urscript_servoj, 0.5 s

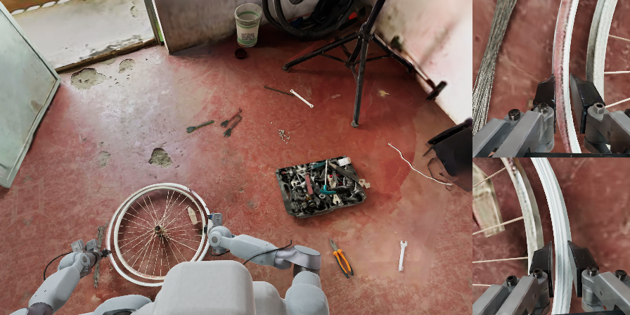R joints -36 75 -48 80 93 -11 53, 393 86 57, 37 22 -90, 4 -97 -22, 16. L joints 82 -19 -4 -72 -96 24 0, 274 587 56, 30 -2 -95, 41 -90 15, 14. Camera 52 -48 1488, 46 -1 -89, -2 -100 0
servoj([-0.6269, 1.3158, -0.8307, 1.4031, 1.6168, -0.1889, 0.9247]) # right
rq_move(216) # right
servoj([1.4335, -0.3367, -0.0760, -1.2547, -1.6807, 0.4268, -0.0023]) # left
rq_move(220) # left

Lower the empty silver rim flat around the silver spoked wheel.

servoj([-0.6130, 1.3215, -0.8634, 1.3708, 1.6285, -0.1610, 0.8991]) # right
rq_move(255) # right
servoj([1.4065, -0.3650, -0.0617, -1.2246, -1.6517, 0.4324, 0.0067]) # left
rq_move(255) # left
